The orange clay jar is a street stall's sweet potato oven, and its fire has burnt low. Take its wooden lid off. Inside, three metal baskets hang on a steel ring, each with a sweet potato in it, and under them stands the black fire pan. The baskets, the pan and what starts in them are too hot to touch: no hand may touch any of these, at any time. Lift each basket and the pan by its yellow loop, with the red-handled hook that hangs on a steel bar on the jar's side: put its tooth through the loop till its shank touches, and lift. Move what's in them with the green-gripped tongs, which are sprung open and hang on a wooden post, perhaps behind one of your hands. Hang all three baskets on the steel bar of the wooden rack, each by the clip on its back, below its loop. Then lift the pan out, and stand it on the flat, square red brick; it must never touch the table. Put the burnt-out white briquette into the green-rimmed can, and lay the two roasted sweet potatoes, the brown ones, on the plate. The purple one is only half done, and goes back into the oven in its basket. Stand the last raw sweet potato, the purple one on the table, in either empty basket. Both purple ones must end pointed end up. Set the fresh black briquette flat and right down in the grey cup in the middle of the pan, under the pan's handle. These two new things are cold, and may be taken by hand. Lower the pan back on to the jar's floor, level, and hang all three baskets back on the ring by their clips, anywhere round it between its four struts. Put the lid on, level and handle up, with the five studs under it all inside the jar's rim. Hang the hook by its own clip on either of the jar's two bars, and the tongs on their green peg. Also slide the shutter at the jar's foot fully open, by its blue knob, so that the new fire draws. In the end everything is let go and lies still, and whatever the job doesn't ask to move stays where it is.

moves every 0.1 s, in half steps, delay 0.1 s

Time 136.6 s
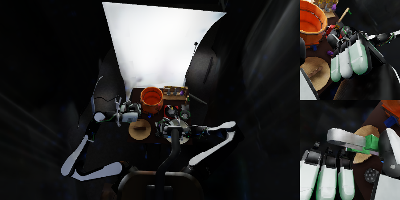C560 R508786369456563564584502555042 L467739379514563576595512473041

R496522502
R496518500
R496516498
R496514498
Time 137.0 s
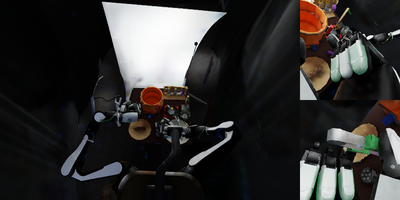C560 R508789370456562565583501556042 L467739379514563576595512473041

R498512498
R498510500
R500510500
R500508500
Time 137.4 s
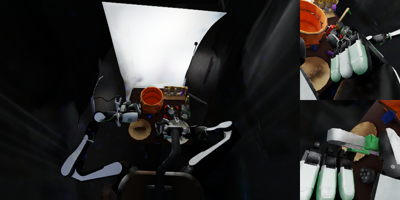C560 R508792369456562564583501556042 L467739379514563576595512473041

R498504500
hold
R500500500500500498474
R500500500500500498474
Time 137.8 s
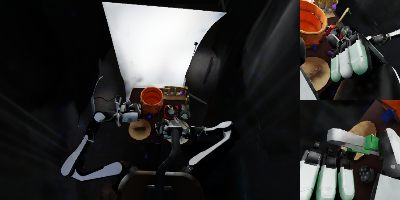C560 R507792369456563564583501556039 L467739379514563576595512473041

R500500502500500500483
R500500500500500500487
R500500500500500500487
R500500500500500500487
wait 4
R500482498498502500490
R500466498494504500490
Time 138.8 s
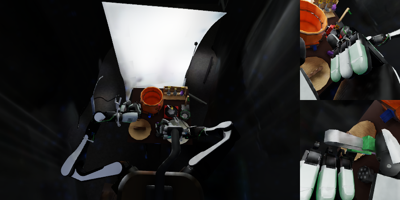C560 R507792369456563564583501556035 L467739379514563576595512473041

R500466502486512505490
R502478508478520507490
R504492508472524508490
R502496508473524510490
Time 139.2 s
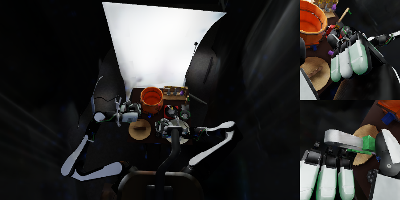C560 R507788370461570560589512545035 L467739379514563576595512473041

R502496508473526510490
R502498506473526510490
R502498506473524512490
R502496506473524512490
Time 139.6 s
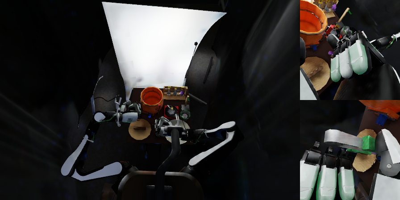C560 R508787373465578552593526525035 L467739379514563576595512473041

R504498506473526512490
R504498506473526512490
R502500506471524512490
R504500506473524512490
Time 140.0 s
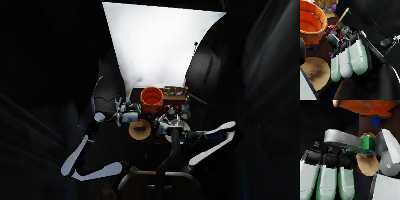C560 R509788374467585542594535501035 L467739379514563576595512473041

R504500506473524512490
R504502504473524512490
R506502504473524512490
R506504504473524512490
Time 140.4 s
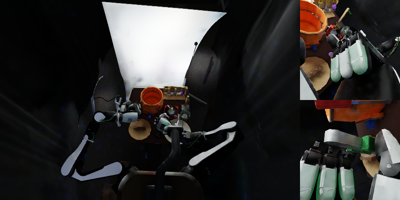C560 R511789376467589531589541478035 L467739379514563576595512473041

R506504504473524510490
R504506502473524512490
R504506500473524512490
R504506500473524512490
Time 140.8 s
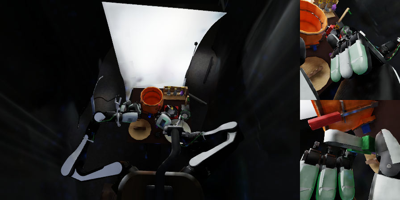C560 R513790377465592519579540454035 L467739379514563576595512473041

R504506500471524512490
R504508500473524512490
R504508498473524512490
R504510498473524514490
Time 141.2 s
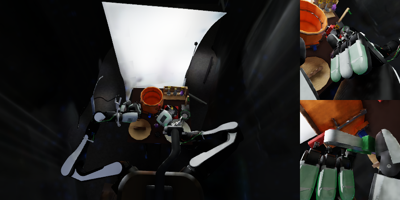C560 R515793377460591508566534433035 L467739379514563576595512473041

R504510496473524514490
R506510496473524512490
R506510498473524512490
R506510500473524512490
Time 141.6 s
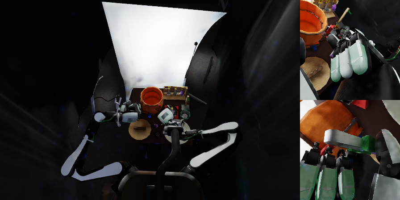C560 R517795376453588498550525417035 L467739379514563576595512473041

R508510498473524512490
R508510496473524512490
R504506498484514507490
R502504500486512505490
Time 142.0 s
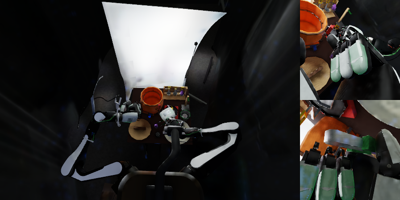C560 R518797375446584491536513408035 L467739379514563576595512473041

R504508496482516507490
R504508496482516507490
R504506498486514505490
R502506498486514507490
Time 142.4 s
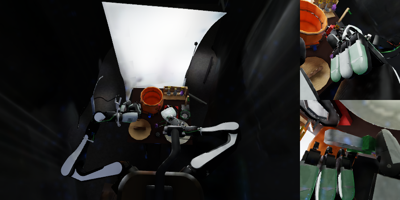C560 R519799374442580487526503403035 L467739379514563576595512473041

R500504498488510505490
R500502498492506502490
R498500500496504502490
R500502500496504502490
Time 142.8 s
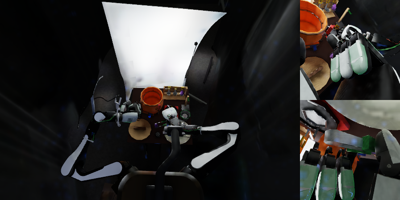C560 R519800373439578486520498402035 L467739379514563576595512473041

hold
hold
hold
hold
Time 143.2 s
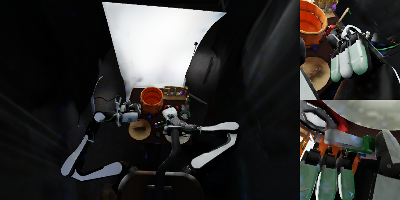C560 R520800373439578485519497402035 L467739379514563576595512473041

R498506500
R498512498
R500512496502500500490
R500514496
R500514496
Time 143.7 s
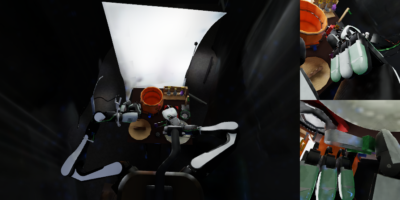C560 R519801373438577487519498402035 L467739379514563576595512473041

R498514496500502500490
R500512498
R500508498
R500504498
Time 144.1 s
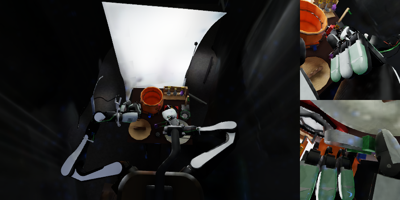C560 R519803373438577487518498402035 L467739379514563576595512473041

hold
hold
R502502500502500500516
R502502500500500500516
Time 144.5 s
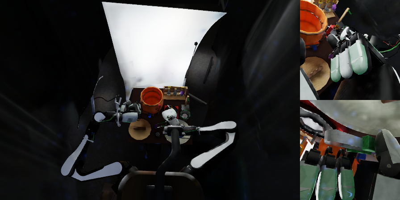C560 R519803373438577488518499402035 L467739379514563576595512473041

R500502498500500500510
R500500498500500500507
R500500500500500500505
hold
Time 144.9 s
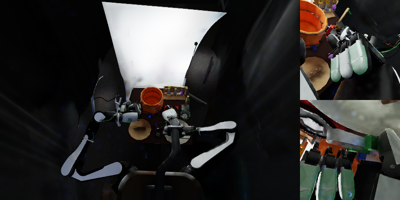C560 R519804373438577488518499402042 L467739379514563576595512473041

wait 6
R518492503
R534484506
R531466508506498502500
R517450511510496503500
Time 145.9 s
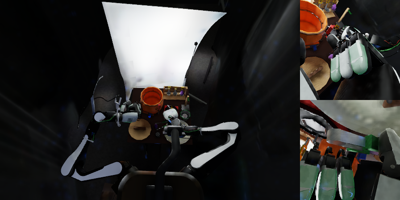C560 R523801373438577488518499402042 L467739379514563576595512473041

R501450510516486497500
R493456510519480491500
R488468509523476487500
R486476507523474485500
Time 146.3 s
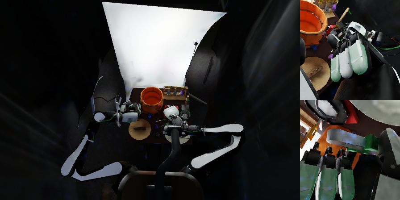C560 R522793376443582490531510405042 L467739379514563576595512473041

R484480505523474485500
R484480505523474485500
R484482505525472485500
R482484503523474485500
